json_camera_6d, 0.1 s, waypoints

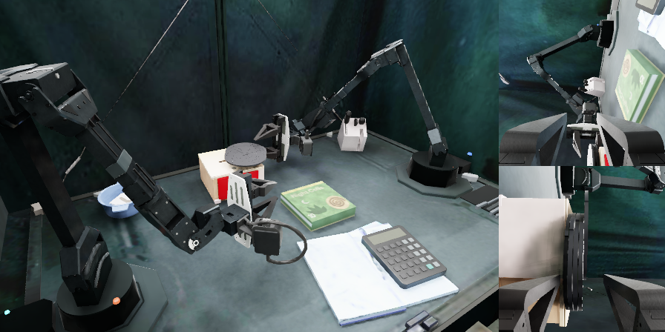R 26 -58 954, -76 33 -56, -1 -87 -50, 45. L 48 54 662, 74 -33 59, 6 90 42, 33. Camera 509, -1 -88 -48
{"right": {"position": [0.026, -0.058, 0.954], "rotation": [0.653, 0.371, -0.661, -0.012, -0.867, -0.499], "gripper": 0.045}, "left": {"position": [0.048, 0.054, 0.662], "rotation": [0.674, 0.278, -0.685, 0.058, 0.904, 0.424], "gripper": 0.033}}

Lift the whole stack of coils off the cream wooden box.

{"right": {"position": [0.027, -0.054, 0.958], "rotation": [0.652, 0.358, -0.669, -0.030, -0.869, -0.494], "gripper": 0.045}, "left": {"position": [0.058, 0.053, 0.653], "rotation": [0.684, 0.308, -0.662, 0.038, 0.890, 0.453], "gripper": 0.032}}
